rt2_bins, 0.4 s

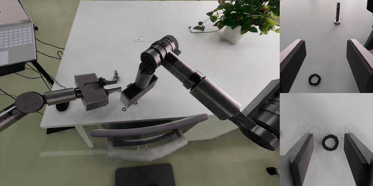R 498 67 28, 15 11 -98, 62 -79 0, 28. L 549 148 80, 40 -85 -34, -91 -42 0, 36. Camera 207 97 560, 52 -9 -85, -10 -99 5

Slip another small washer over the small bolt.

0 128 129 125 128 128 128 166 128 128 128 128 128 128 141
